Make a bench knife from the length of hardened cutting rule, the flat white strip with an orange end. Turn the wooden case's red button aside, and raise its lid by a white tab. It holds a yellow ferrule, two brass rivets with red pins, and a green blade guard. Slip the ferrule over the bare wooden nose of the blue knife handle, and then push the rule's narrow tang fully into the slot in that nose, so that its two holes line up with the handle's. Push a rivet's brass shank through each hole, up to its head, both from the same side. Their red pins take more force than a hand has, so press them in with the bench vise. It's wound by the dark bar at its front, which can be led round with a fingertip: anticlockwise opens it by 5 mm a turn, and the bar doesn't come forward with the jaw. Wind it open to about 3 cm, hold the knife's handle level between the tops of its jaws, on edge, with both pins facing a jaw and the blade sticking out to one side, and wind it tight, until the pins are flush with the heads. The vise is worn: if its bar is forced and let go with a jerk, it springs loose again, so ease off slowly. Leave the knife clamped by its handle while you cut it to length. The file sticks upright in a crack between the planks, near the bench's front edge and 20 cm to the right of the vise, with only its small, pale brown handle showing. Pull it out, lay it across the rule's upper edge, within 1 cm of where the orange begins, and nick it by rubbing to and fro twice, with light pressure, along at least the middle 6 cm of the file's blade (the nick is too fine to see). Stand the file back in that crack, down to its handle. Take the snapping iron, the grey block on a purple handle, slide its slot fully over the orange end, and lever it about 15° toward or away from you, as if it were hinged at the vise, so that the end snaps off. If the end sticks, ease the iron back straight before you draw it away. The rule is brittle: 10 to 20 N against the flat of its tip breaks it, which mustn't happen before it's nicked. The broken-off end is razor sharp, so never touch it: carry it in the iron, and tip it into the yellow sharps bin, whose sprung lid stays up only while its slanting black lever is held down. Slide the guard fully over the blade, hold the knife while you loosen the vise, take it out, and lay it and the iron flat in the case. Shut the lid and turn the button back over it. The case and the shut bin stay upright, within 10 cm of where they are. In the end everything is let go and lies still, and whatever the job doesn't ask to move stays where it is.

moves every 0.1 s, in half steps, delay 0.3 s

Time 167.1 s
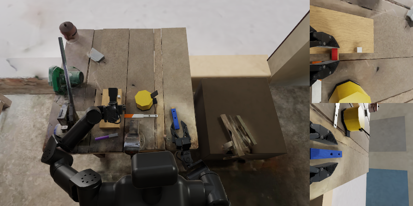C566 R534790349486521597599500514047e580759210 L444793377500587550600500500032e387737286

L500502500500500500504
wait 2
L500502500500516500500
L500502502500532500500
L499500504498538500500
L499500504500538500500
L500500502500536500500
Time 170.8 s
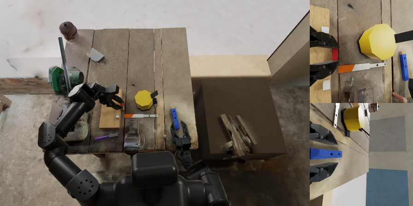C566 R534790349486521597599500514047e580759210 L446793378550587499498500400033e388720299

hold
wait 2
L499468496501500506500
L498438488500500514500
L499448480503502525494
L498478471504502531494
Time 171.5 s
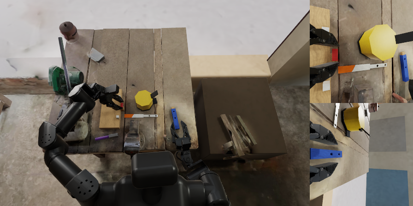C566 R534790349486521597599500514047e580759210 L446792378549587499499499400041e388719299

L501494462502502533492
L499496464501502534495
L501496466501502534500
L505496464499504534500
L505496466500504530500
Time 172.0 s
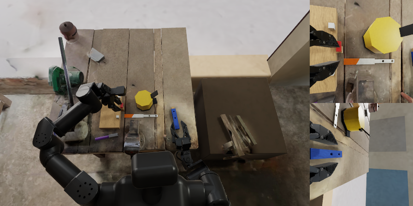C566 R534790349486521597599500514047e580759210 L444786372526597500501500400035e386713299

L505496475501502524500
L503496480501502520500
L504496488500504512500
L504498488501502510500
L500498488502500512500
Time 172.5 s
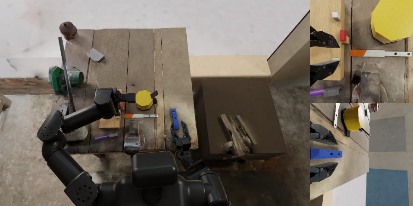C566 R534790349486521597599500514047e580759210 L443786364499600499501499400033e391708305

L504498484500502514500
L502498486500502514500
L502498488500502514500
L501498492501502508500
L504498499
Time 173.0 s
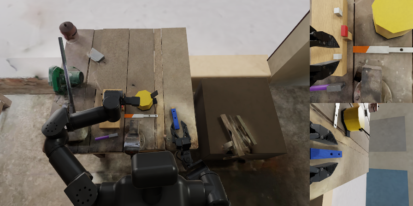C566 R534790349486521597599500514047e580759210 L443785360487599500501500400033e395706308

hold
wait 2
L498512500
L496522497
L495526495
L496516497
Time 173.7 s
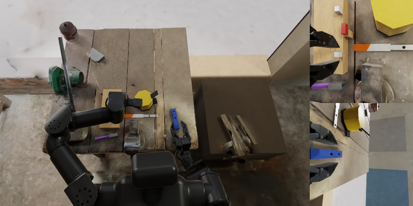C566 R534790349486521597599500514047e580759210 L443785359483598500501500400033e397704310

L496514497
L496514499
L494516499
L494516499498502500500
L496516499
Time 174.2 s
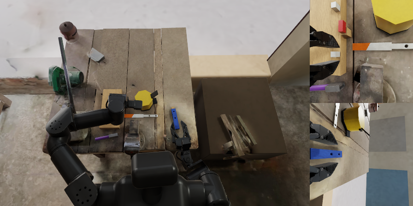C566 R534790349486521597599500514047e580759210 L442790359482598500500500400033e397707309

L496512499
L496506499
hold
L498502502500498500495
L498502502500498500495
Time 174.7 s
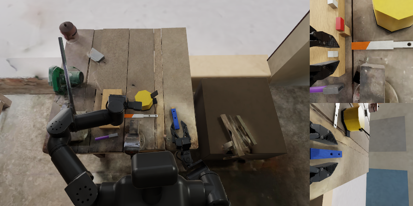C566 R534790349486521597599500514047e580759210 L442793358483598500499500400033e396708309

L498502500500500500490
L500500500500500500490
L500500500500500500490
L500500500500500500490
L500500500500500500490
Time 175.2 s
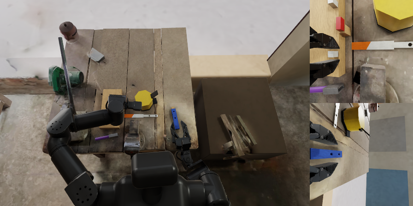C566 R534790349486521597599500514047e580759210 L441793358482598500500500400026e396709309

L500500500500500500491
L500500500500500500493
L500500500500500500495
L500500500500500500495
L500500500500500500505
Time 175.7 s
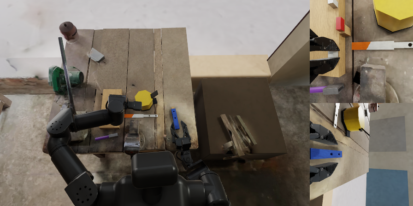C566 R534790349486521597599500514047e580759210 L441793359482598500500500400016e396709309

hold
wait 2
L494478499500500498500
L488456500501500494500
L480444501501500492500
L474444500501500494500
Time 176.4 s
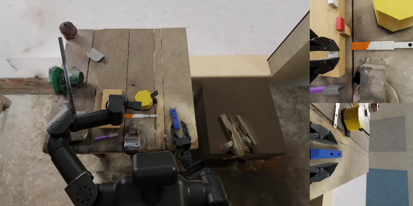C566 R534790349486521597599500514047e580759210 L441793358483598500499500400016e396708308

L467446502501498494500
L466448501501498492500
L459454503501498492500
L455456502501498494500
L451462501501498494500
